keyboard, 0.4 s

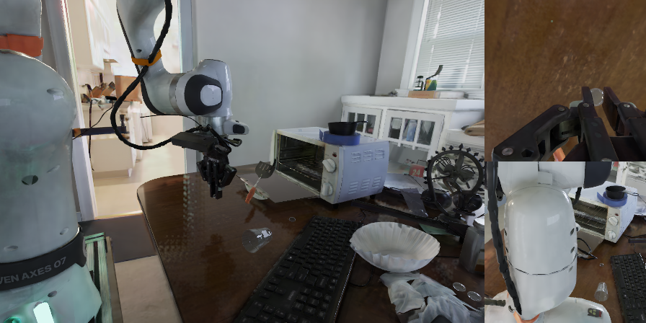R -70 280 668, 0 100 0, -77 0 64, 18. Camera 354, 0 27 96, 100 -1 0

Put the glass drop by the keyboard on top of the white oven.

> d16 r30 w13 x18
